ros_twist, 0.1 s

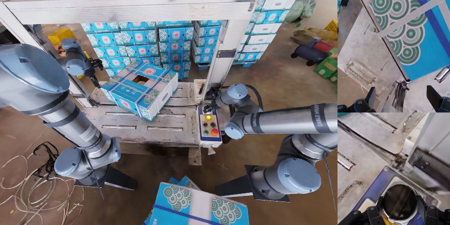R 426 -216 81, 35 20 -91, 59 -81 5, 62. L 548 597 193, 16 11 -98, -80 -57 -19, 87. Camera -115 3 757, 59 7 -80, 7 -100 -4

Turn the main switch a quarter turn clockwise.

right_twist: {linear: {x: 0.000, y: 0.000, z: 0.000}, angular: {x: 0.04, y: 0.00, z: -0.54}}
right_gripper: {position: 0.022}
left_twist: {linear: {x: 0.000, y: 0.000, z: 0.000}, angular: {x: 0.00, y: 0.00, z: 0.00}}
left_gripper: {position: 0.088}
